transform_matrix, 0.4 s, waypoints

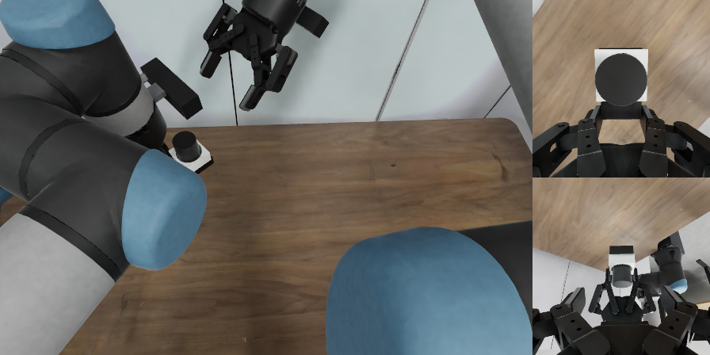R 516 52 391, -47 55 -70, -76 -65 0, 85. L 431 153 297, 6 -7 -100, -76 -65 0, 42. Camera 144 8 756, 51 -2 -86, -4 -100 0
right matrix: 0.450 -0.762 -0.466 0.516 -0.530 -0.648 0.547 0.052 -0.719 0.001 -0.695 0.391; gripper: 0.085
left matrix: 0.642 -0.764 0.057 0.431 -0.761 -0.645 -0.069 0.153 0.089 0.001 -0.996 0.297; gripper: 0.042

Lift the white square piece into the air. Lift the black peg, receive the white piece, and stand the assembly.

right matrix: 0.448 -0.763 -0.466 0.518 -0.531 -0.646 0.548 0.050 -0.719 0.002 -0.695 0.393
left matrix: 0.643 -0.764 0.048 0.453 -0.762 -0.645 -0.062 0.110 0.078 0.003 -0.997 0.161; gripper: 0.002
